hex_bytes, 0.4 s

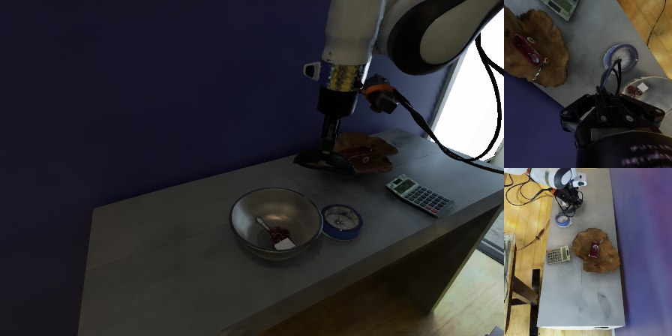R 172 287 518, -1 99 10, -33 9 -94, 8. Camera 436, -1 53 85, 100 2 0

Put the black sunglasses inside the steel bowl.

6BDA157D87BA81D84EFFF
